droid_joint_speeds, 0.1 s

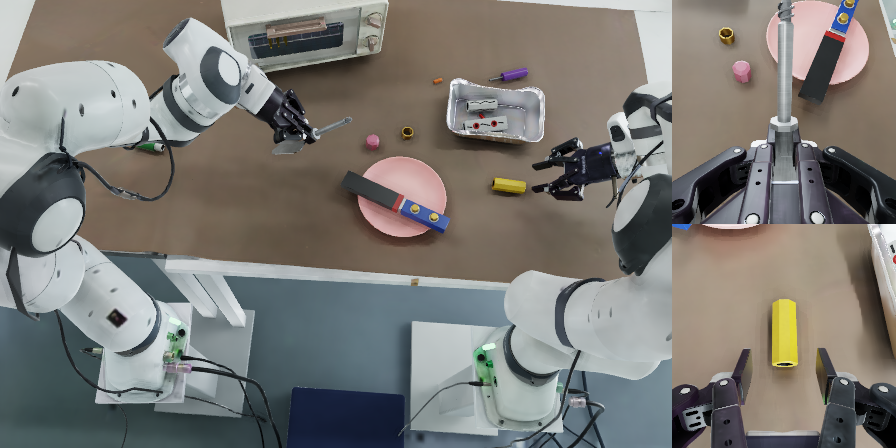R joints -24 -13 -4 -153 45 113 -141, 358 -424 58, 6 70 -71, 100 -9 -1, 52. L joints -40 -10 8 -142 -58 134 102, 390 78 115, -9 -66 -75, -100 2 10, 17. Camera -223 -1 1111, 38 1 -92, 7 -100 2

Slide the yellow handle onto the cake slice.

[0.10, 0.11, 0.01, -0.06, 0.14, 0.17, -0.10, 0.41, 0.00, 0.00, 0.00, 0.00, 0.00, 0.00, 0.00, 1.00]
